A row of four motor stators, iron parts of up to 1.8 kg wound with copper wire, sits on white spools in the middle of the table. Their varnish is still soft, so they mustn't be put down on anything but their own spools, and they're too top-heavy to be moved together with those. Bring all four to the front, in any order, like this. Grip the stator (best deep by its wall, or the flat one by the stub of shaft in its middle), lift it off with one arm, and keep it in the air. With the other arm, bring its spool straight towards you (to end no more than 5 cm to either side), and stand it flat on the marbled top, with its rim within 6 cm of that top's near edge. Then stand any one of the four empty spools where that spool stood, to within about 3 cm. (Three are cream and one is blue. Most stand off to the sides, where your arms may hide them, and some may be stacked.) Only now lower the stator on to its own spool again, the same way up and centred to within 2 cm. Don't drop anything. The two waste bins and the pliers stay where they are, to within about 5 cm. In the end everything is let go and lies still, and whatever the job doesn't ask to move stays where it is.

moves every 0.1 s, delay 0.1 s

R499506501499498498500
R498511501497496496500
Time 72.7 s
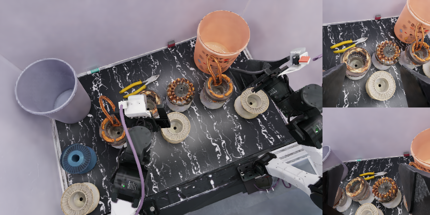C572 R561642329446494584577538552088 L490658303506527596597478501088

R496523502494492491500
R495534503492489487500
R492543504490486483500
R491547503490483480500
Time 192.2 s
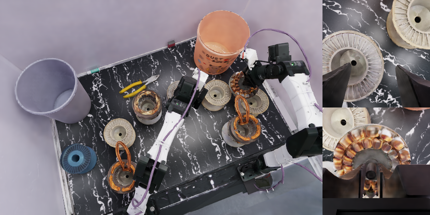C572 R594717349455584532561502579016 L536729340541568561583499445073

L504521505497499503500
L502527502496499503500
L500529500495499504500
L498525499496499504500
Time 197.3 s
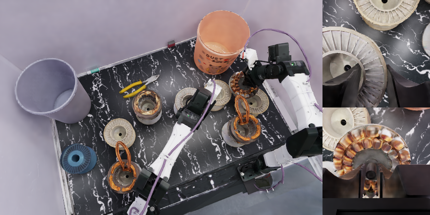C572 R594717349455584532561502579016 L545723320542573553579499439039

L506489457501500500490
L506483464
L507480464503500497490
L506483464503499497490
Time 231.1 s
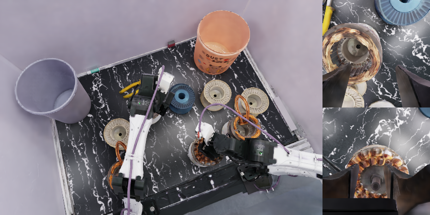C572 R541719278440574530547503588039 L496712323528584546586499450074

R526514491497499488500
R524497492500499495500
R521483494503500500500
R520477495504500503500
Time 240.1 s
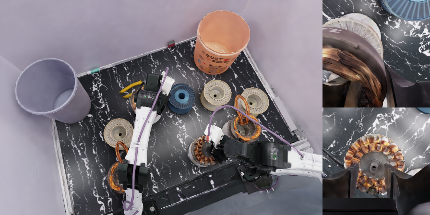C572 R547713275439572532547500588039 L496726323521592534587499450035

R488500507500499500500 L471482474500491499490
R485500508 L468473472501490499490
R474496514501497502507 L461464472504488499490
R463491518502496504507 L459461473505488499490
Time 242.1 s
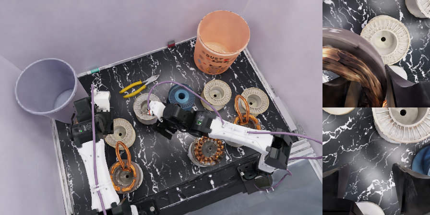C572 R497727304437575522535502594070 L443708297500590544600501499035

R465489519504495507500 L498500486
R468489517504495507505 L502500490499503498490
R473489515503495506505 L505501493499504498490
R470487518504495507500 L505502494499504498490
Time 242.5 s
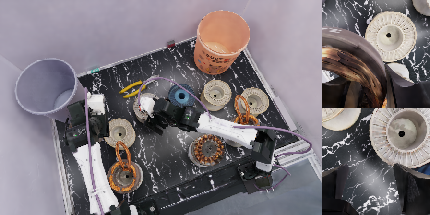C572 R489729308435573521532502595075 L441707295499590544600500501035

R472489517503496506500 L505502495499504498490
R478491514503496505500 L505502494499503498490
R483489510503497505500 L504502494499503498490
R486488508503497504500 L503501495
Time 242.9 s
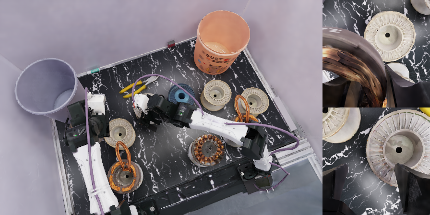C572 R483731312433572520530502595075 L442708294501590544600499499035

R486487508503497504500 L502501496
R485487509503497504500
R486490510502497504500
R488492509502497503500
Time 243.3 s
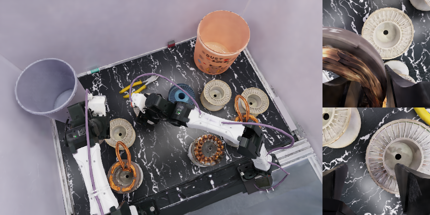C572 R480731313432570519529502596075 L442708293502590543600498498035

R489491509502498503500
R491490507502498503500
R494488505502498503500
R496488504502498502500
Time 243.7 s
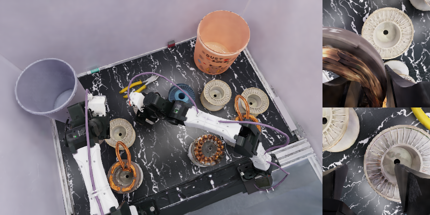C572 R479731314431570519529502596075 L442708293502590543600498498035

R496488504502498502500
R496488504502498502500
R496488504502498503500
R496490503502498502500
R498494502
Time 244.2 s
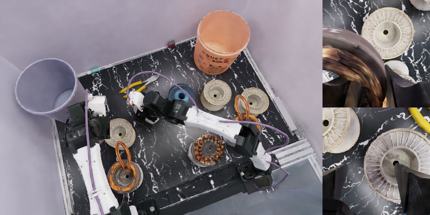C572 R478730315430569519527501596075 L442708293502590543600498498035

R498495501
hold
R501502499
R501503499
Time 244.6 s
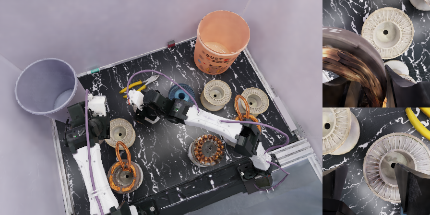C572 R477728316429568519526500596075 L442708293502590543600498498035

R501503499
R501503500
R501503500
R500502500
R501502500
R500502500
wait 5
R499503501
R497506502499501499500
R495514503499501498500
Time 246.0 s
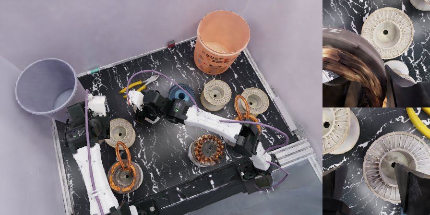C572 R477729316430569519526500596075 L442708293502590543600498498035

R493518504499501497500
R495520503499501497500
R497519502499501497500
R498514501
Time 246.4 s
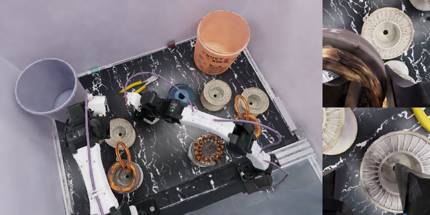C572 R476737316433572517526501596075 L442708293502590543600498498035

R498510501500501499500
R498507501
R498506501501500499500
R498505502
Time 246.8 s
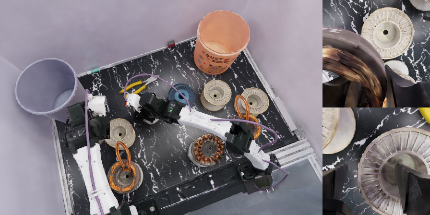C572 R476740316435574516526502596075 L442708293502590543600498498035

R498504501
R497501501501500500494
R497498501502500501494
R497497502502500501495
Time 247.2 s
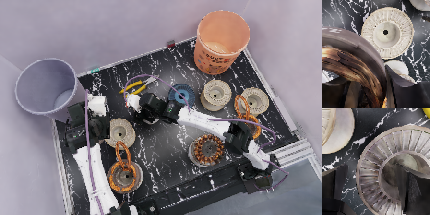C572 R477742316436575516526502596070 L442708293502590543600498498035

R497497501
R497496501
R497496501
R497496501502500501460
R497496501501500501460
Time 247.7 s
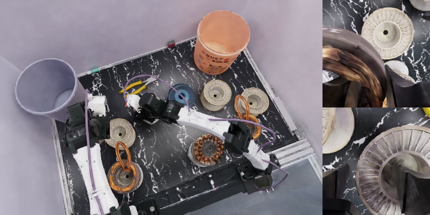C572 R477742316436575516526502596058 L442708293502590543600498498035

R497496502501501501460
R498497502501501501461
R498497501501501501461
R499497502501501501461
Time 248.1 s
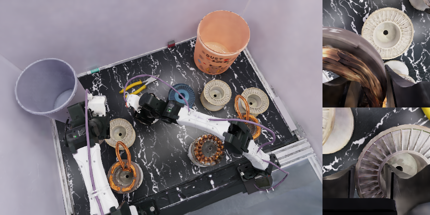C572 R476742316436575516526502596040 L442708293502590543600498498035

R499488502
R499479502
R499471501
R499466500
R502477499
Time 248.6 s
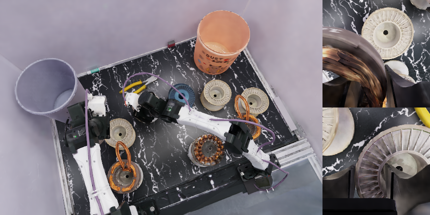C572 R475736317434573518527500596040 L442708293502590543600498498035

R504489498
R506501498498500497490
R506503497498500497490
R504501498
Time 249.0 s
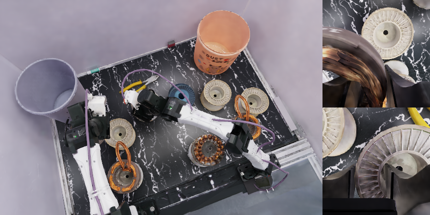C572 R475733317435574518527501596040 L442708293502590543600498498035

R502498498
R501496499
R501496499
R500496499
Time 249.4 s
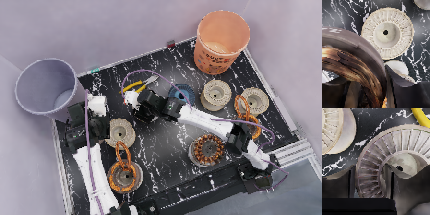C572 R476734317436575517527501596040 L442708293502590543600498498035

R499495499
R499495499
R499495499
R499496500
R500496500
R500496500
R502488495
R504479491501499502490
R511467477501498502490
R517455465501497503490
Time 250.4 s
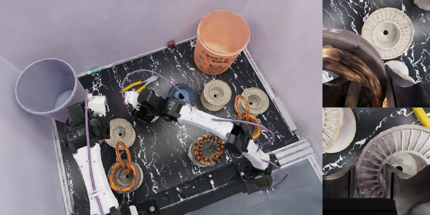C572 R477734316436575517527501596040 L442708293502590543600498498035

R522456453501497503490
R522464447501496503490
R521479449
R515493467
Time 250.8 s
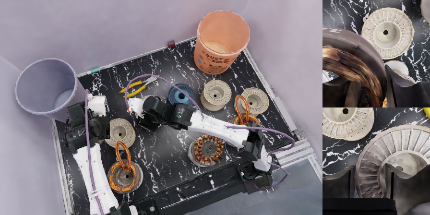C572 R483721301433573513521501598040 L442708293502590543600498498035

R513499472501501500490
R514497472
R518494465502501501490
R514489469
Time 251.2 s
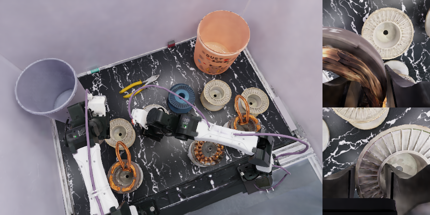C572 R488723291436576512520502598040 L442708293502590543600498498035

R512486467502500504490
R513489469502501504490
R518497465501501502490
R515500471
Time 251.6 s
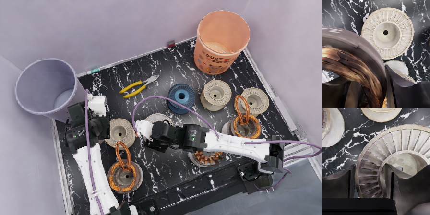C572 R492719280435575510517501599040 L442708293502590543600498498035

R514504471
R514509472502502502490
R518516467502502502490
R513512473
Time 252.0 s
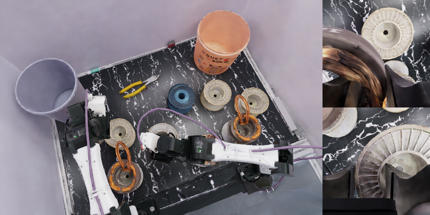C572 R497722267435576508514502599040 L442708293502590543600498498035

R510513474502501503490
R509514477502502504490
R513522474502503503490
R511518477502502502490
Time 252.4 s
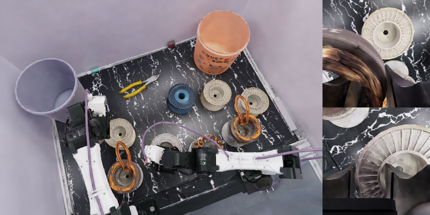C572 R500727259435576507512501599040 L442708293502590543600498498035

R509521479501503503490
R507523482502503504490
R509526485502504504490
R507526489502503503490
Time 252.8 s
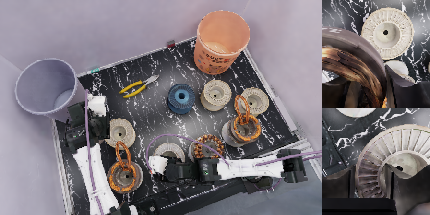C572 R504736250436577506510501599040 L442708293502590543600498498035

R502522497501503504490
R498517503502504505490
R498517505502504504490
R500515505502503502523
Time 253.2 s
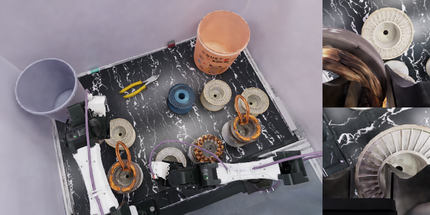C572 R504739249433574506511502599040 L442708293502590543600498498035

R501513504502503501523
R503513504502503500522
R506515504502503498500
R508516504502502497500
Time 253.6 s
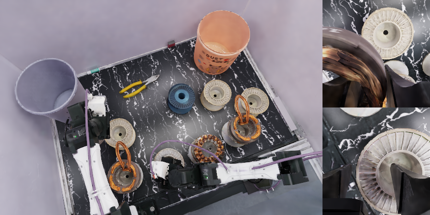C572 R502738249431572507512502599061 L442708293502590543600498498035

R509517503502502496500
R509516503501502496500
R507505501501502499500
R504493500501501502500
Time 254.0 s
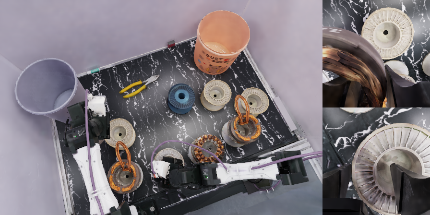C572 R504741250433573509513500599061 L442708293502590543600498498035

R504477499501500507500
R503462499501500511500
R503455499501500512500
R500455499501500512500
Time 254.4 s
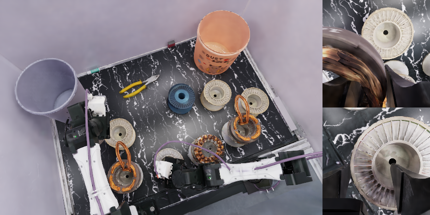C572 R506735250429570510514500599061 L442708293502590543600498498035

R500471499501499508500
R500485499501499504500
R500493499
R500494499
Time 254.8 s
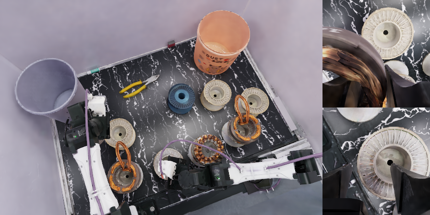C572 R505729250425565511514500599061 L442708293502590543600498498035

R500494499
R500494499
R500494499
R500495499
R500495500
R500497500
hold
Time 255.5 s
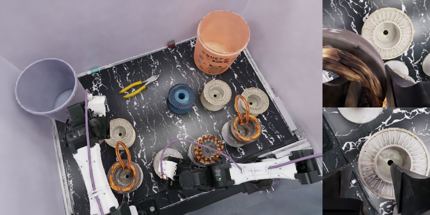C572 R505728250424564511514500599061 L442708293502590543600498498035

hold
hold
R507497506500501499500
R515493511500503499500
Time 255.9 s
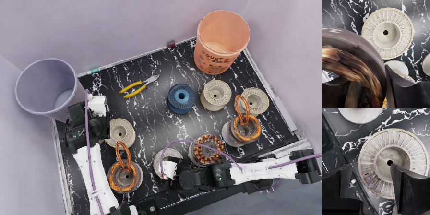C572 R505728250424564511514500599061 L442708293502590543600498498035

R526488520500505499500
R535487526500507497500
R538490530500508496500
R540494531500509494500
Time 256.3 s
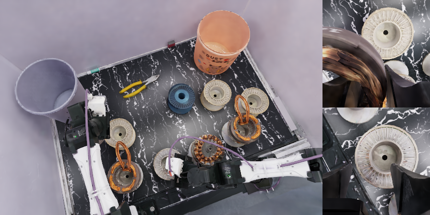C572 R512720255422561513517501598061 L442708293502590543600498498035

R543499531499509493500
R545501531499510492500
R536505524499508492500
R536504521499508492500
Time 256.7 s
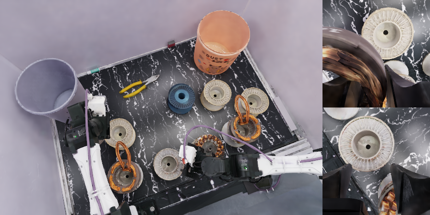C572 R523714263423560520526501597061 L442708293502590543600498498035

R537505522498508492500
R543505527498509491500
R536505522498508492500
R537504518498507493505
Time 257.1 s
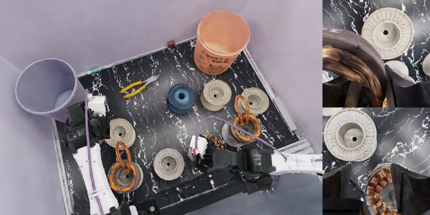C572 R532711271425561527534501594061 L442708293502590543600498498035

R538507517497506492505
R544507522497508492500
R536507518497506492500
R536507514497505492500
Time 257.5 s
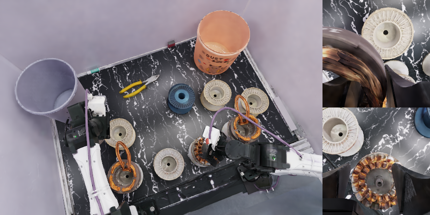C572 R542707277428560534543500590066 L442708293502590543600498498035

R537509513496505492500
R542507517496507492500
R535506514496506493500
R535507512496505493500
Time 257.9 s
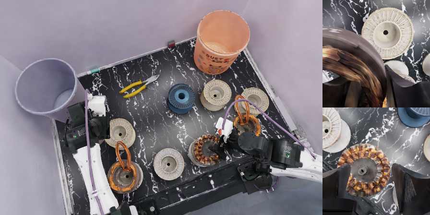C572 R553705284432561540551500586066 L442708293502590543600498498035

R535508512495505493500
R541506517495506494500
R532505511495504495500
R531504509495503496500
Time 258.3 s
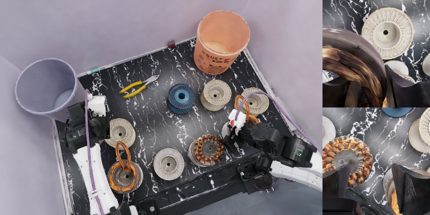C572 R565704291438562548560499580066 L442708293502590543600498498035

R530505509495503496500
R530504511495504496500
R534502514495505497505
R532501512495503498505
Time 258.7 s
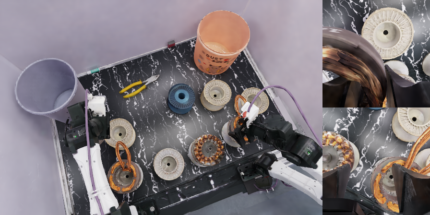C572 R575705296444564553567498574067 L442708293502590543600498498035

R524499508495501499500
R524497509496501500500
R524496509497501501500
R520497508497501502500
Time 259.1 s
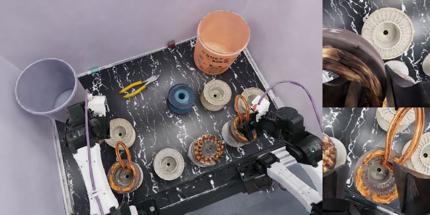C572 R585705301450565557574498568070 L442708293502590543600498498035

R523499511497502502500
R522499512497501503500
R521499512497502503500
R523502517497503503500
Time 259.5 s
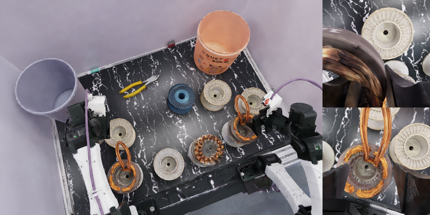C572 R597705306457564564581496558070 L442708293502590543600498498035

R521505519497502504500
R525506523498504504500
R518504519499503504500
R515507523500502504505
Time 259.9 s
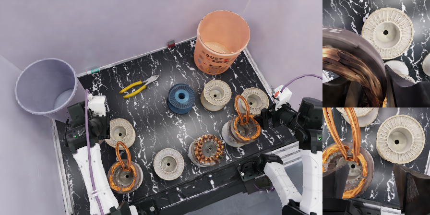C572 R606708312463566565586498551070 L442708293502590543600498498035

R516510527501502505505
R521516533501505505500
R517517527500504505500
R514520529500503505500
